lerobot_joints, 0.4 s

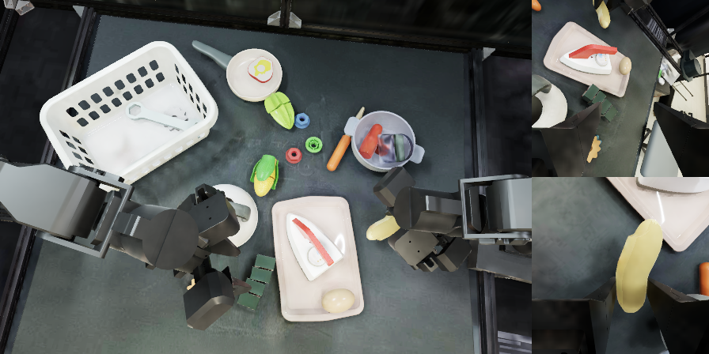R joints 10 75 31 -33 5 -49, 12 -247 45, 9 24 -97, 64 73 24, 29. L joints -21 94 70 -20 2 -48, -105 26 169, -19 -70 -69, -76 -35 56, 60. Camera -115 -6 712, 27 1 -96, 10 -100 2
{"right_j1.pos": 9.7, "right_j2.pos": 74.9, "right_j3.pos": 31.4, "right_j4.pos": -32.8, "right_j5.pos": 5.4, "right_j6.pos": -49.0, "right_grip.pos": 33, "left_j1.pos": -21.0, "left_j2.pos": 93.8, "left_j3.pos": 70.0, "left_j4.pos": -19.8, "left_j5.pos": 1.6, "left_j6.pos": -48.5, "left_grip.pos": 70}

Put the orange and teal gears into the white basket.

{"right_j1.pos": 9.7, "right_j2.pos": 74.9, "right_j3.pos": 31.4, "right_j4.pos": -32.8, "right_j5.pos": 5.4, "right_j6.pos": -49.0, "right_grip.pos": 18, "left_j1.pos": -32.0, "left_j2.pos": 104.2, "left_j3.pos": 67.1, "left_j4.pos": -31.1, "left_j5.pos": -8.5, "left_j6.pos": -58.4, "left_grip.pos": 70}
